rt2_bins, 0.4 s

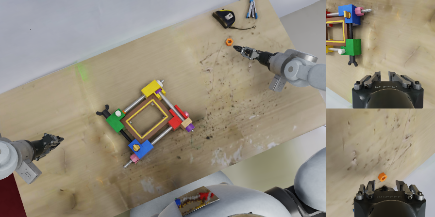R 477 -434 57, 71 21 -67, 31 76 57, 51. L 409 301 137, 15 -34 -93, -29 88 -37, 20. Camera 145 41 1239, 20 -9 -98, -42 -91 0

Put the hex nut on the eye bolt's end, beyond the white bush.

0 130 127 123 79 103 157 126 128 128 128 128 128 128 205
